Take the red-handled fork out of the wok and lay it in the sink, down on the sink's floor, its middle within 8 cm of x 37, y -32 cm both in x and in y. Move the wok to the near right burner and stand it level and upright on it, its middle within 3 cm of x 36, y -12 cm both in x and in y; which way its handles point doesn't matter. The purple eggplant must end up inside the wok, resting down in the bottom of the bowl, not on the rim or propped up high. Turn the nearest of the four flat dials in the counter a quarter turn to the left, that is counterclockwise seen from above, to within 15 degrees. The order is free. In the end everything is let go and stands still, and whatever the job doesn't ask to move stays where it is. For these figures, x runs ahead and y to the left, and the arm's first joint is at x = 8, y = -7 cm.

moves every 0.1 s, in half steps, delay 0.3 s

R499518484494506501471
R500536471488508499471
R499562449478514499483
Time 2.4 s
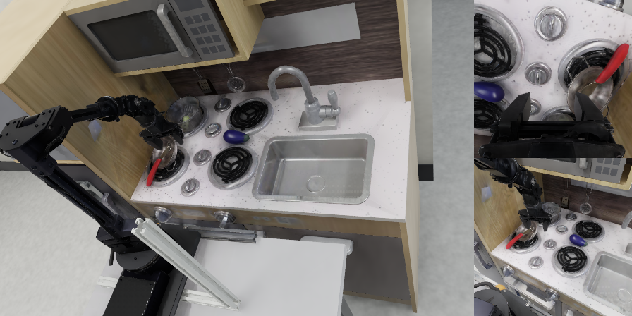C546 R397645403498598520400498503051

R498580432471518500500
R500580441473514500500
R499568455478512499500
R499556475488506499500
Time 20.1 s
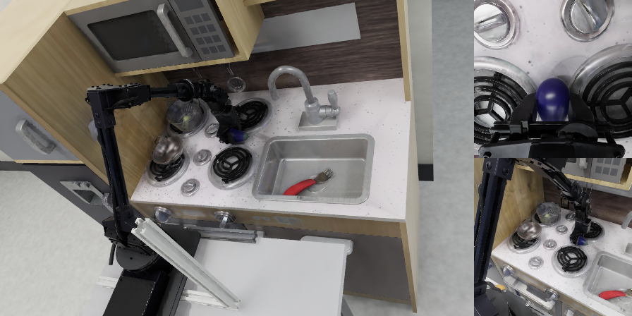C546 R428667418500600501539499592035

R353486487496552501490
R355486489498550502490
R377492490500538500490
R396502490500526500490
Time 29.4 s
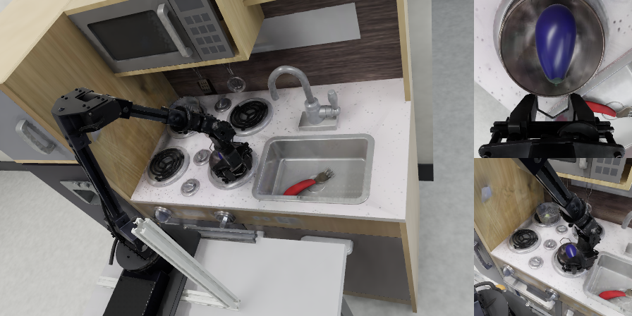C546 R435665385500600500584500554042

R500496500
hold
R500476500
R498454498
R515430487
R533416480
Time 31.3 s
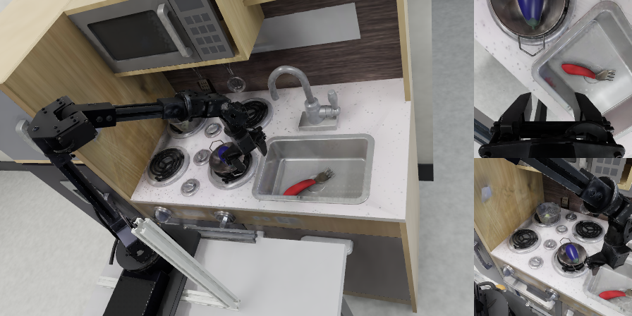C546 R448647377500600500585500553049

hold
hold
hold
hold
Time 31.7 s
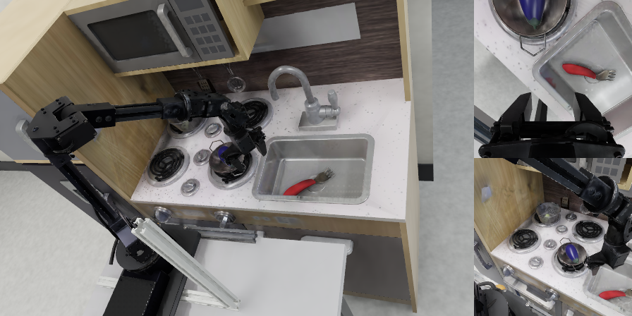C546 R448647377499600500585500553049

hold
hold
hold
hold
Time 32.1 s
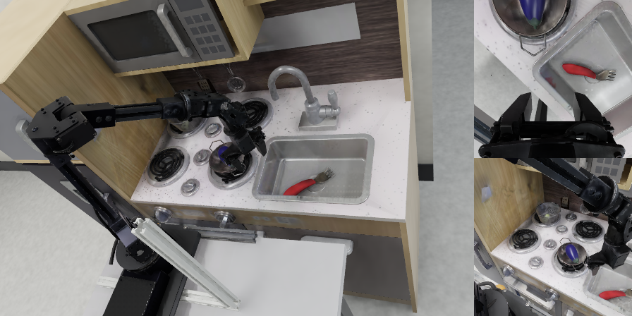C546 R448647377499600500585500553049

hold
hold
hold
hold
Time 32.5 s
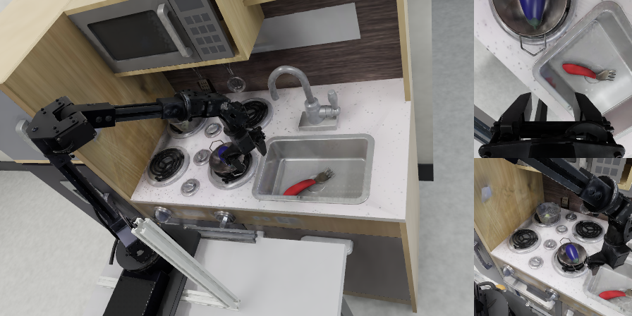C546 R448647377499600500585500553049

done
